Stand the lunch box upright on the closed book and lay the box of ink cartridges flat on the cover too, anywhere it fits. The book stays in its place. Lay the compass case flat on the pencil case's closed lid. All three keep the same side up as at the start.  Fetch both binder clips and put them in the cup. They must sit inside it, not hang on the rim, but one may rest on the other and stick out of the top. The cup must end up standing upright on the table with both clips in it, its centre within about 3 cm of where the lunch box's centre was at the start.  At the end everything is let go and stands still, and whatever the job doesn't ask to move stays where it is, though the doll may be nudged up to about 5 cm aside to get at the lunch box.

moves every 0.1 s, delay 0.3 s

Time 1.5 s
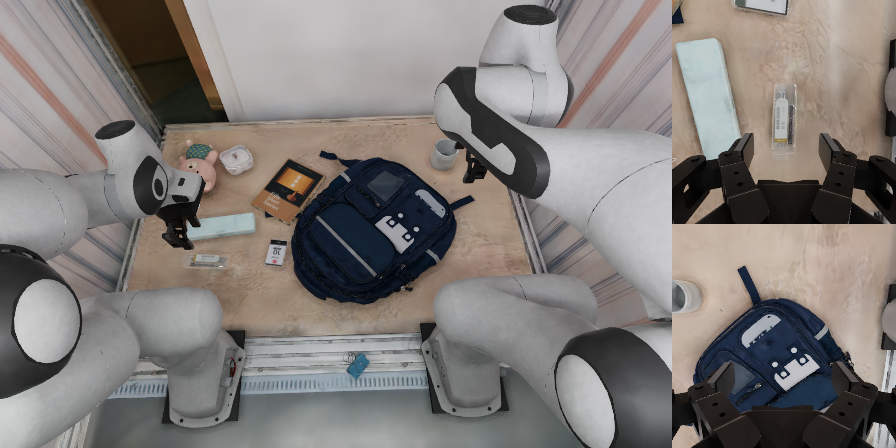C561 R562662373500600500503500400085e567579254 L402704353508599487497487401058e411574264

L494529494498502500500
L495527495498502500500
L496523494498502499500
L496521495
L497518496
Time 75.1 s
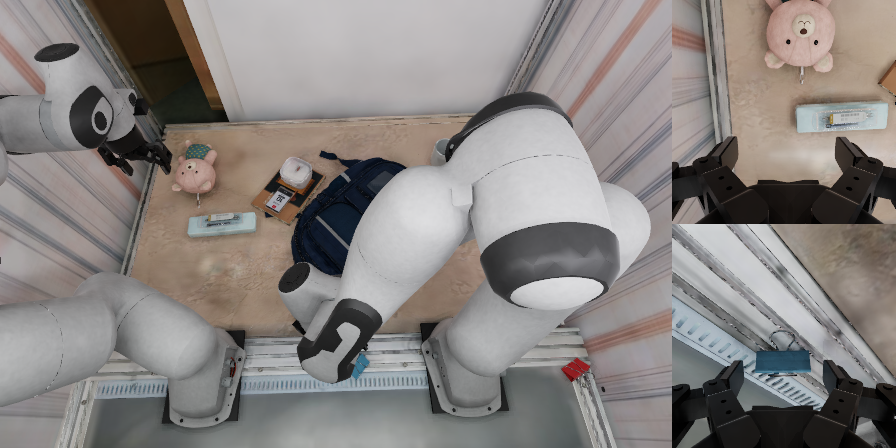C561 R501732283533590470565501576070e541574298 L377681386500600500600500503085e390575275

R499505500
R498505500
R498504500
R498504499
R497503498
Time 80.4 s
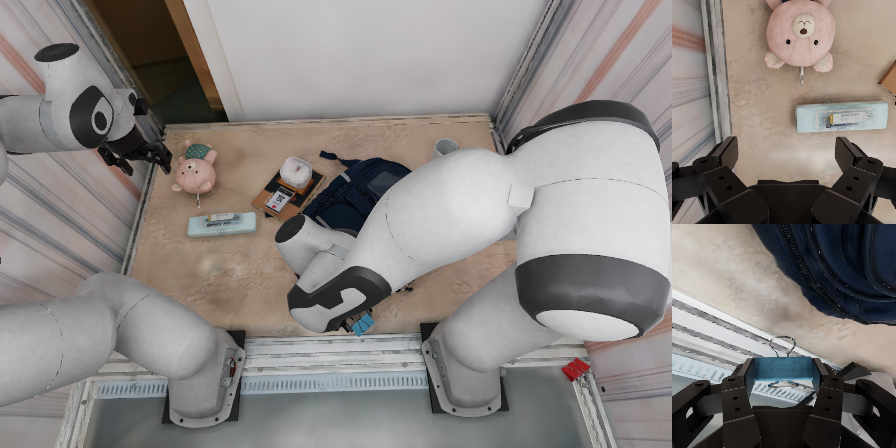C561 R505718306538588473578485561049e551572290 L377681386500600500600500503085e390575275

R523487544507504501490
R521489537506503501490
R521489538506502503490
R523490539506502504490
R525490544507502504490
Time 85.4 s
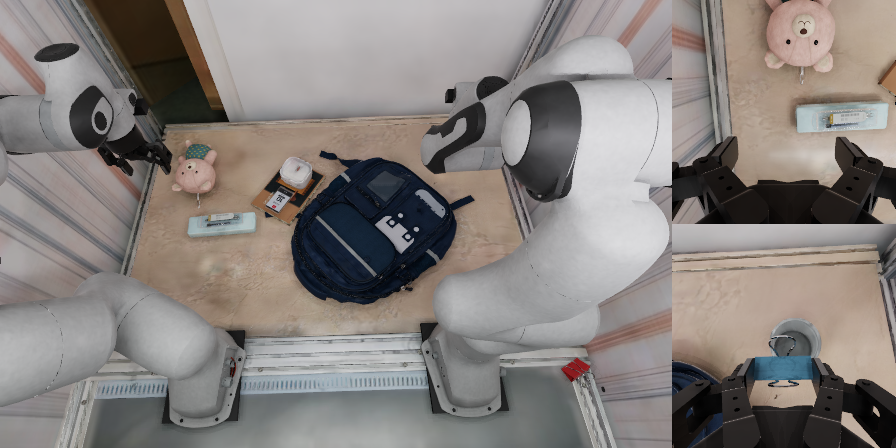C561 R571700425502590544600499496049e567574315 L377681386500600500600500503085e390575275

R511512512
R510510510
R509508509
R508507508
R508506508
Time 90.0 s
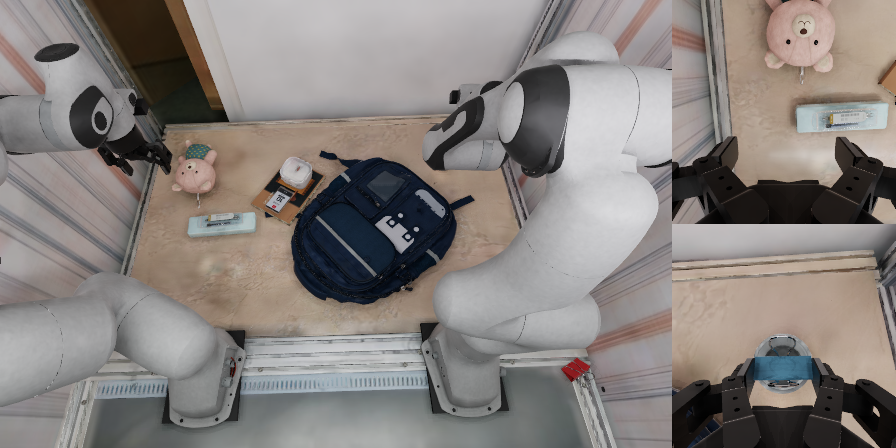C561 R575707432502589546600500495049e569578325 L377681386500600500600500503085e390575275

R500515511
R500515511
R500515511
R500515512
R500516512
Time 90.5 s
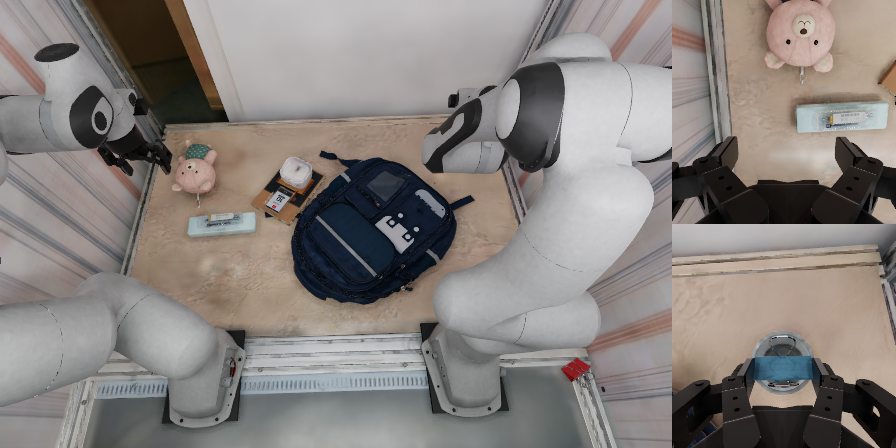C561 R575710432502589546600500495049e570579328 L377681386500600500600500503085e390575275

R500515512
R499513511
R500511510
R500509510
R500507510
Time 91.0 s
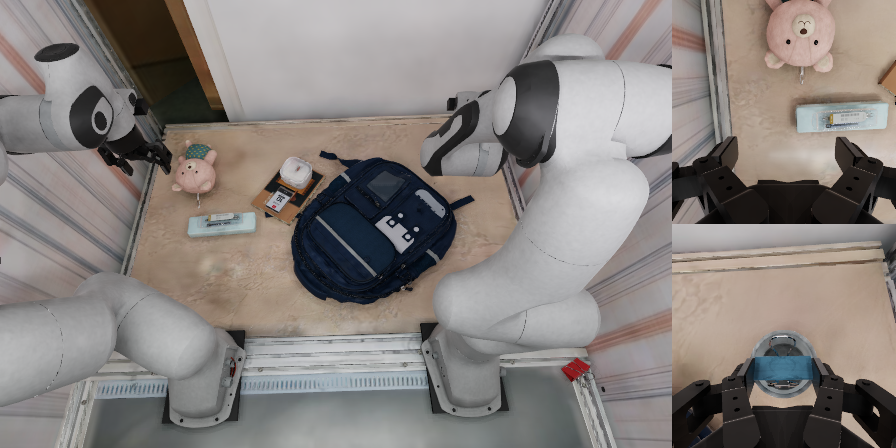C561 R575713432502589546600500495049e570580331 L377681386500600500600500503085e390575275

R500507510
R500506509
R500505506
R500503504
hold
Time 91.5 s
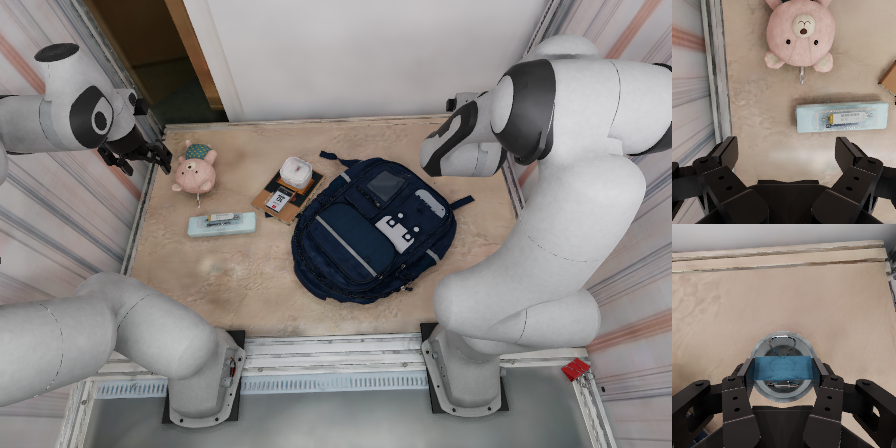C561 R575714434502589546600500495049e570582333 L377681386500600500600500503085e390575275

hold
R499498499
R499498498
R499498498
R500498498
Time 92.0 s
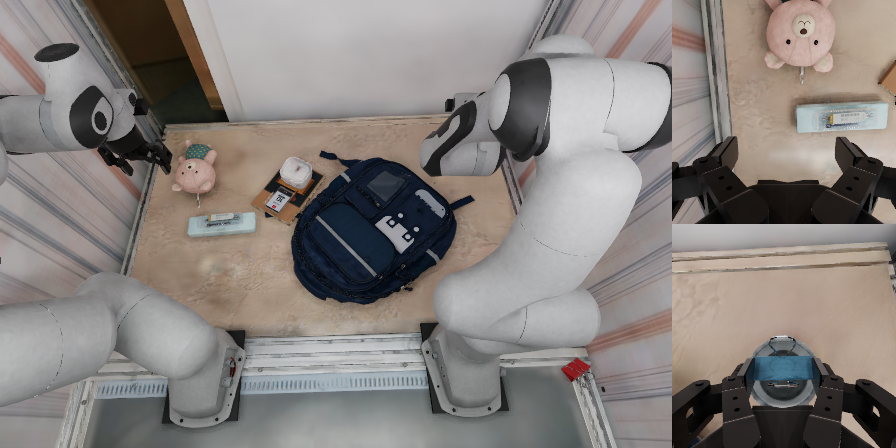C561 R575716435502589546600500496049e570583335 L377681386500600500600500503085e390575275

R500498498
R500498498
R500498498
R500498498
R500498498
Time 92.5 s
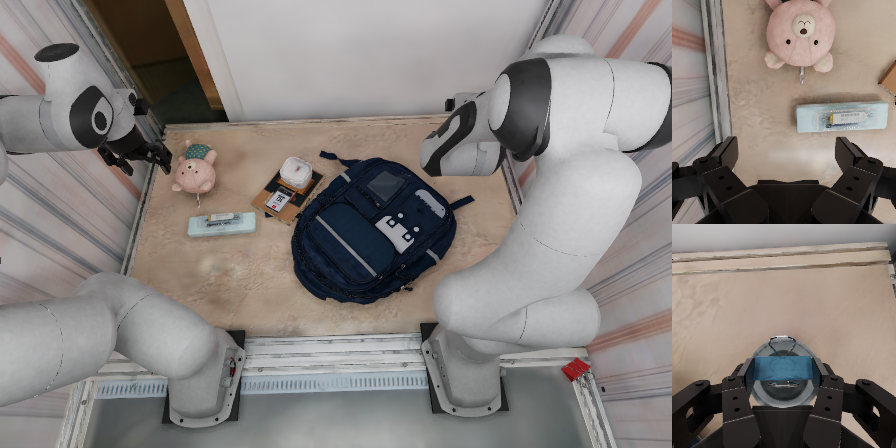C561 R575716435502589546600500496049e570583335 L377681386500600500600500503085e390575275

R500498498
R500499498
R500500497
R500500497
R500501497
R500500498
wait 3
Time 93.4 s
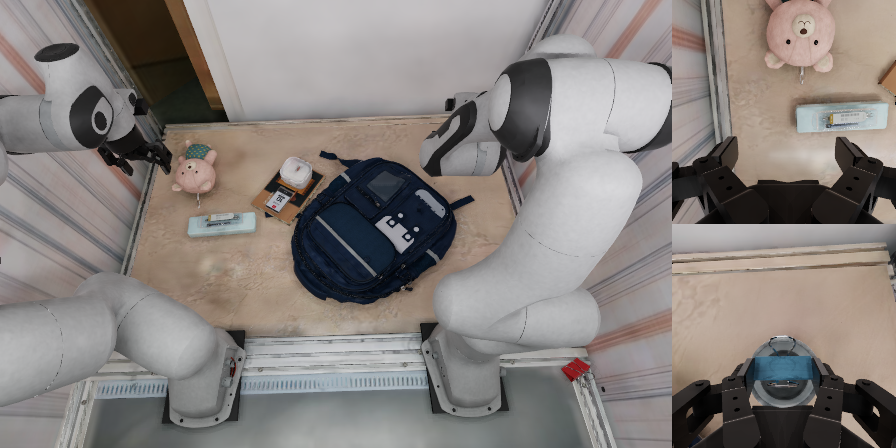C561 R575715435502588547600500496049e570583334 L377681386500600500600500503085e390575275

hold
R500501500499500500517
R500501500499500500517
R500501500499500500517
R500501500499500500512
hold
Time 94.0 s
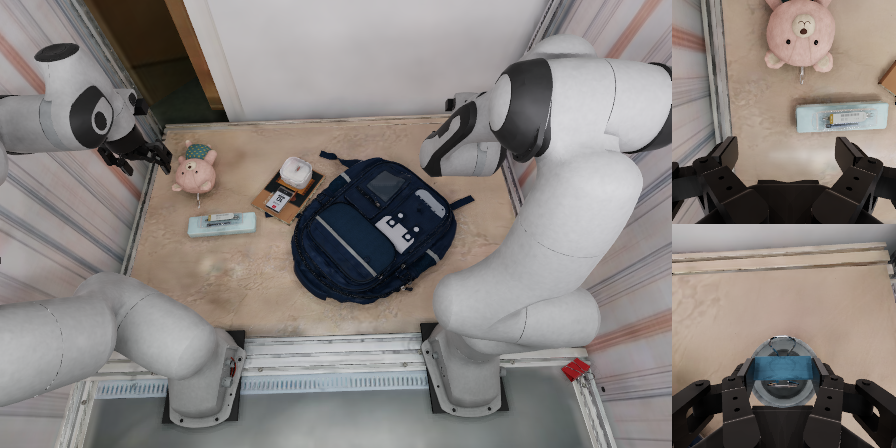C561 R575715435502588547600500496049e570582334 L377681386500600500600500503085e390575275

hold
hold
hold
hold
hold
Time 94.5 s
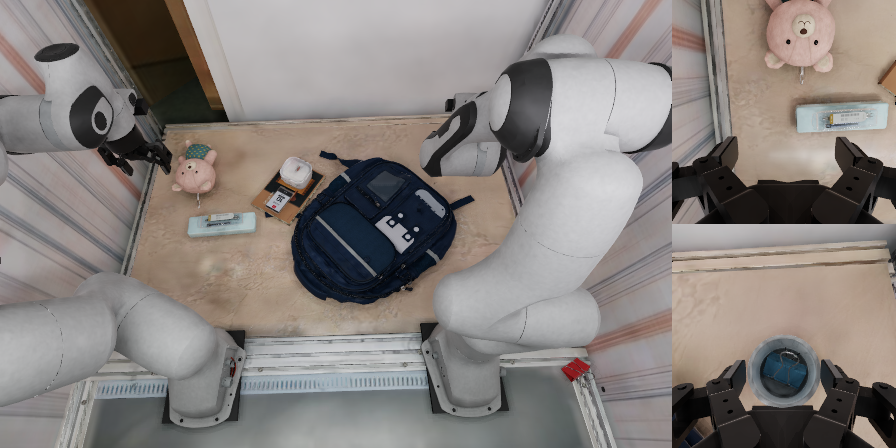C561 R575716435502589546600500496066e570582334 L377681386500600500600500503085e390575275

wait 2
R505484498501500499500
R510469494502500498500
R520458486504500497500
R527453476505499496500
R527462471505499495500
R525471469504498495500
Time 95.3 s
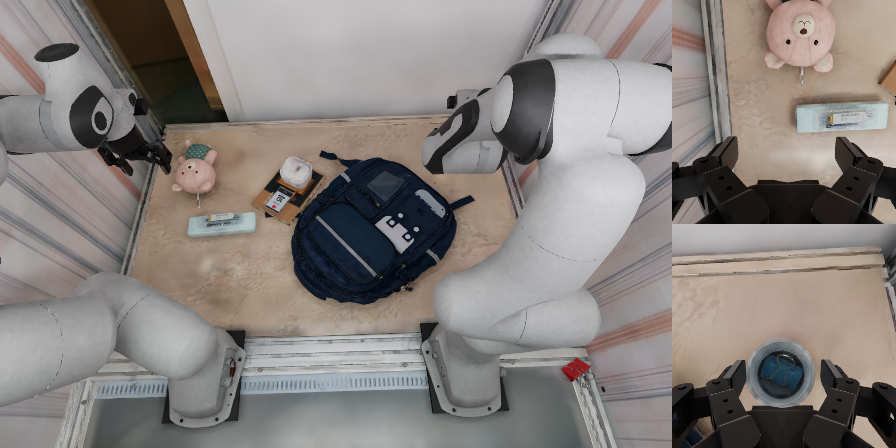C561 R576713435502589546600499496066e570581332 L377681386500600500600500503085e390575275

R517482473503498495500
R512487478502497496500
R509491483502497497500
R508492485503497497500
R509492487503497497500
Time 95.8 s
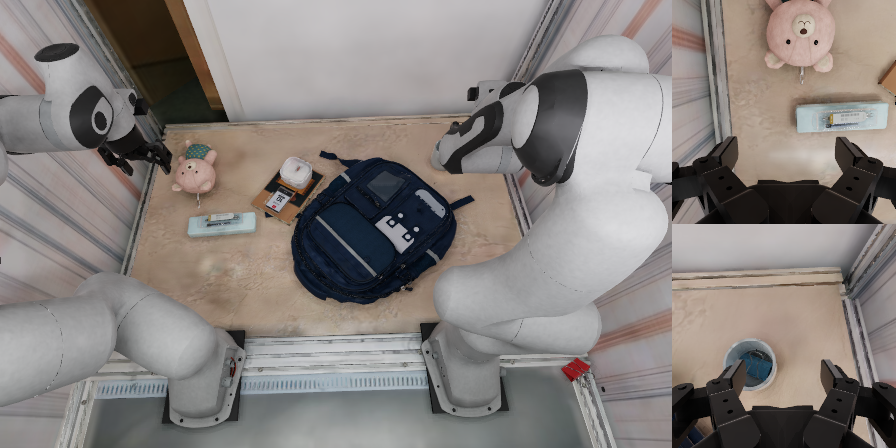C561 R586699429507585551600495494066e571575318 L377681386500600500600500503085e390575275

R508492488503498498500
R507492489504499499500
R506492490504499499500
R505492489504499500500
R506491489504499500500
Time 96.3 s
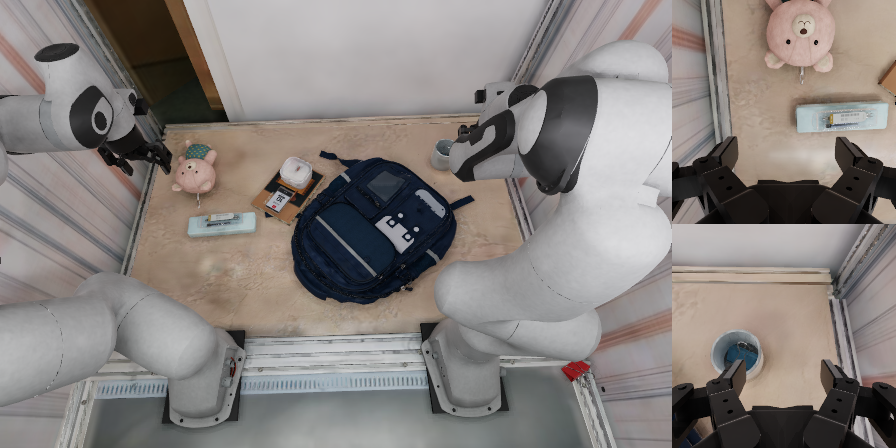C561 R591696425510585552600491497066e571573313 L377681386500600500600500503085e390575275

R509490488505499499500
R511489487505499499500
R516484481506499498500
R521480476507499497500
R516483479507499498500
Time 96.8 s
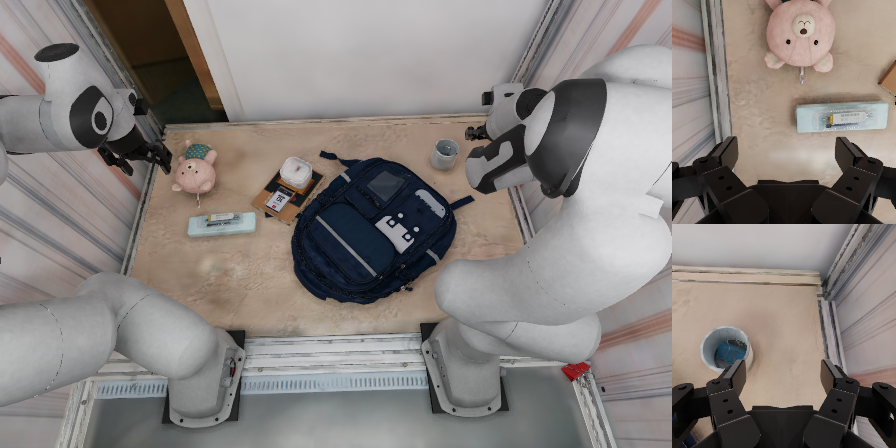C561 R595693422512583554599488497066e572573310 L377681386500600500600500503085e390575275

R515482474507499498500
R515483470507499498500
R520481465507499497500
R515485471506499498500
R514485468506500499500
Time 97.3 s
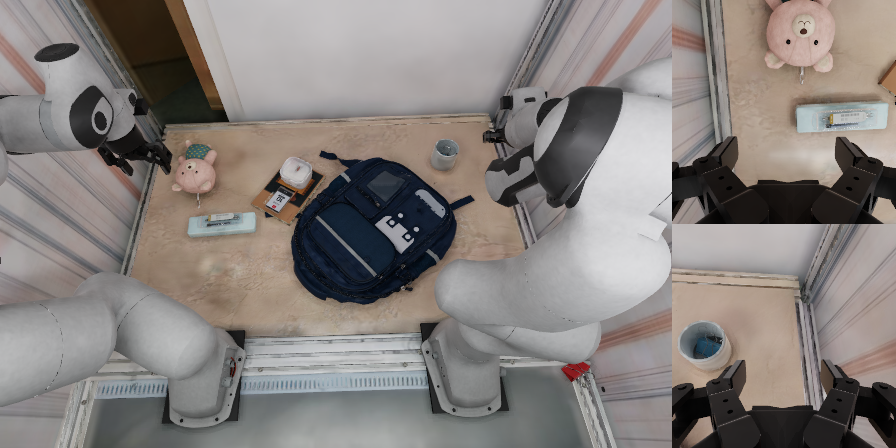C561 R604688415515580558599484496066e572571303 L377681386500600500600500503085e390575275

R512486465506501499500
R511487463506502500500e489499470
R510487458506503501500
R510487455506504502500
R507489460506504502500
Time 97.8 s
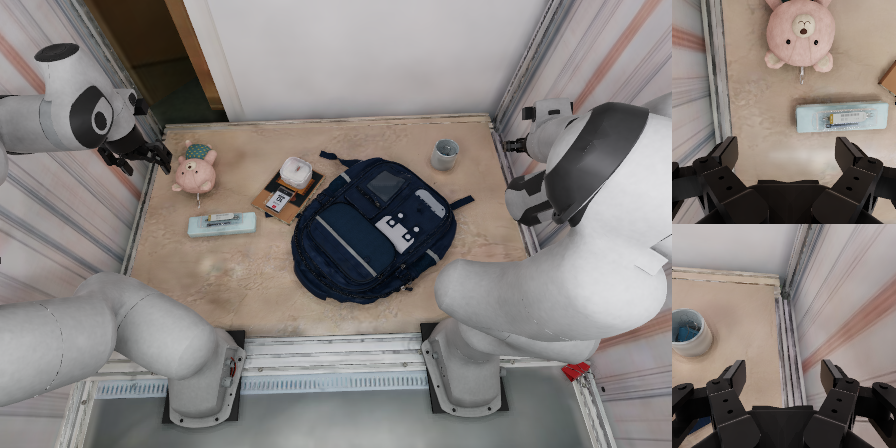C561 R613683404519577561598481493066e571571293 L377681386500600500600500503085e390575275

R504489460506504503500
R501491459506504504500
R498492467505503504500
R498493465504505504500e497513447
R497493464504506504500e494516445
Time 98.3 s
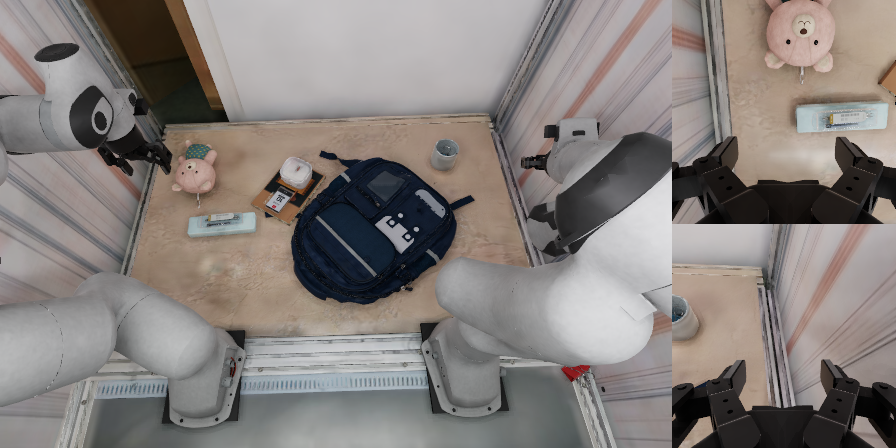C561 R620681391522575563597481488066e569571282 L377681386500600500600500503085e390575275

R495494459504506505500e472502493
R492493455504505505500e462496512
R489492455506505506500e453487536
R487493453506506507500e442474565
R500500500500500500500
